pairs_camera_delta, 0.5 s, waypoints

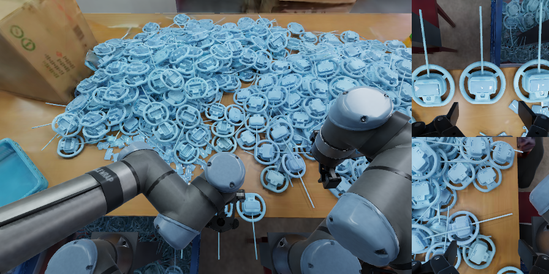R 329 87 584, 26 44 86, 1 89 -46, 87. L 40 205 643, 1 46 89, -100 -4 3, 87. Camera 762, 0 -46 -89

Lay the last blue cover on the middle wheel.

R: position x=+1 y=+0 z=-1 rotation rx=+0.2 ry=+0.1 rz=-0.1 grip=+1 | L: position x=-48 y=-95 z=-66 rotation rx=+0.0 ry=-0.1 rz=-0.2 grip=+1
